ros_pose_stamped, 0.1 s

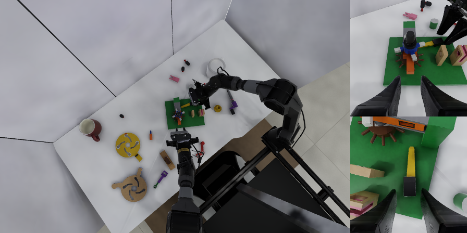R 387 -118 44, 10 39 -92, 95 -31 -2, 33. L 313 46 98, 66 -42 -62, -54 -84 1, 28. Camera 240 140 1022, 15 -12 -98, -63 -78 0
right_pose: {position: {x: 0.3869, y: -0.1181, z: 0.0440}, orientation: {x: -0.792, y: -0.575, z: -0.159, w: 0.129}}
right_gripper: {position: 0.0330}
left_pose: {position: {x: 0.3133, y: 0.0463, z: 0.0983}, orientation: {x: 0.865, y: -0.250, z: 0.417, w: 0.124}}
left_gripper: {position: 0.0275}

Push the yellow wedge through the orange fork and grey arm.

right_pose: {position: {x: 0.3897, y: -0.1112, z: 0.0374}, orientation: {x: -0.788, y: -0.579, z: -0.167, w: 0.122}}
right_gripper: {position: 0.0325}
left_pose: {position: {x: 0.3131, y: 0.0461, z: 0.0983}, orientation: {x: 0.865, y: -0.250, z: 0.417, w: 0.124}}
left_gripper: {position: 0.0280}
